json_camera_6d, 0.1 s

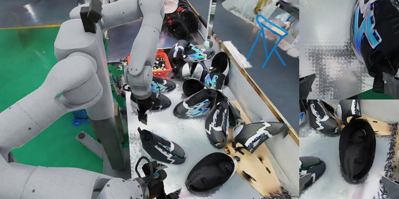R 80 275 621, 71 8 70, 50 64 -58, 82. L -13 83 855, 13 69 71, -23 72 -65, 82. Camera 850, 0 -67 -74
{"right": {"position": [0.080, 0.275, 0.621], "rotation": [0.499, -0.761, -0.414, 0.498, 0.643, -0.582], "gripper": 0.082}, "left": {"position": [-0.013, 0.083, 0.855], "rotation": [0.964, 0.080, -0.255, -0.232, 0.721, -0.652], "gripper": 0.082}}

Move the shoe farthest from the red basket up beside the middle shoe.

{"right": {"position": [0.080, 0.275, 0.621], "rotation": [0.499, -0.761, -0.414, 0.498, 0.643, -0.582], "gripper": 0.082}, "left": {"position": [-0.010, 0.100, 0.839], "rotation": [0.959, 0.086, -0.269, -0.247, 0.717, -0.652], "gripper": 0.083}}
